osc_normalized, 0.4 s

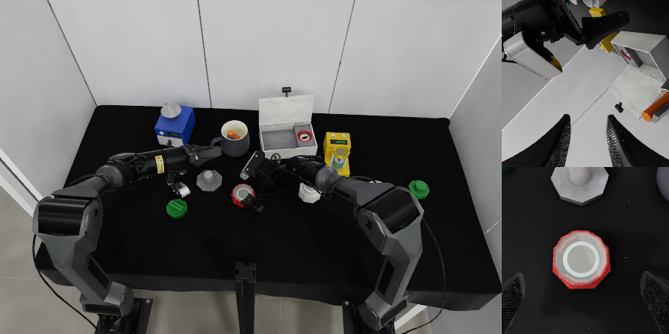R 323 -13 65, 27 52 -81, 90 -44 2, 98. L 349 91 189, 38 -90 -19, 59 40 -70, 30. Camera -243 -19 961, 58 1 -81, 2 -100 0

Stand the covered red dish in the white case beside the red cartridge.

[0.004, 0.004, 0.001, 0.003, 0.000, -0.004, -0.99, 0.000, 0.000, 0.000, 0.000, 0.000, 0.000, 0.39]
